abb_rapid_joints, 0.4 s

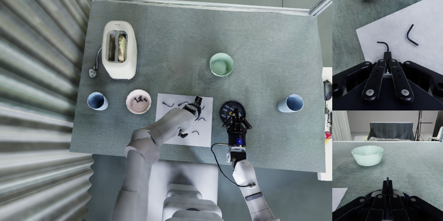R joints -6 -4 24 -71 74 20 -10, 467 -178 60, 99 -2 -17, -2 -100 0, 4. L joints -73 -3 -128 -46 -43 -19 -12, 475 -6 21, 28 -29 -92, -89 28 -36, 4. Camera 298 130 1049, 15 1 -99, 6 -100 0
T_ROB_R: MoveAbsJ [-5.5,-3.7,24.2,-71.4,74.1,20.1,-10.3], vmax, fine, tool0;
T_ROB_R: g_MoveTo 3.7;
T_ROB_L: MoveAbsJ [-72.7,-2.9,-128.4,-46.2,-43.1,-19.1,-11.6], vmax, fine, tool0;
T_ROB_L: g_MoveTo 3.6;

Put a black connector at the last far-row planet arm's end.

T_ROB_R: g_MoveTo 0.0;
T_ROB_L: MoveAbsJ [-73.7,-1.9,-128.1,-48.9,-42.8,-18.5,-12.7], vmax, fine, tool0;
T_ROB_L: g_MoveTo 18.6;
